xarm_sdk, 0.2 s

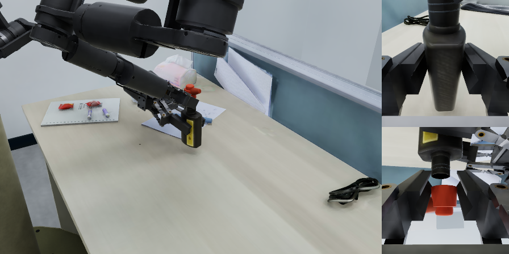R 446 -150 144, 81 14 -57, -16 99 1, 27. L 460 -155 78, 25 -93 -26, -97 -26 -1, 33. Camera 64 -815 511, 44 75 -50, 86 -51 0
right.set_servo_cartesian([445.8, -150.2, 144.0, 179.2, 55.3, -171.2])
right.set_gripper_position(297)
left.set_servo_cartesian([460.4, -155.1, 77.6, -178.4, -74.7, -76.6])
left.set_gripper_position(357)

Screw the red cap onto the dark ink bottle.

right.set_gripper_position(119)
left.set_servo_cartesian([459.1, -156.1, 78.1, -178.2, -74.9, -76.7])
left.set_gripper_position(168)
